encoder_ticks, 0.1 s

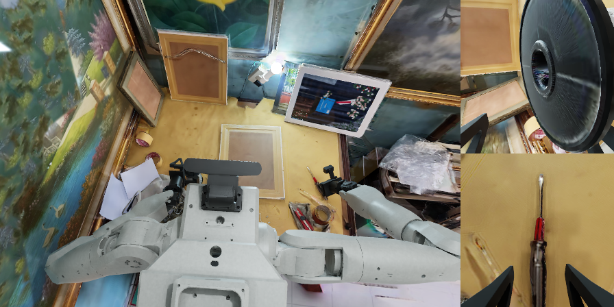R joints -27 -90 71 105 -71 -15 4, 433 -478 70, 48 24 -84, 44 -90 0, 49. L joints -17 54 -30 -125 -46 45 5, 444 244 137, 92 0 -38, -38 -1 -92, 89. Camera -123 -29 1325, 49 3 -87, 7 -100 1
1745,1023,2855,3241,1238,1880,2097,49,1851,2666,1711,626,1530,2557,2106,89

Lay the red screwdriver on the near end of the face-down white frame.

1749,1020,2858,3241,1241,1878,2089,50,1851,2666,1711,626,1530,2557,2106,89
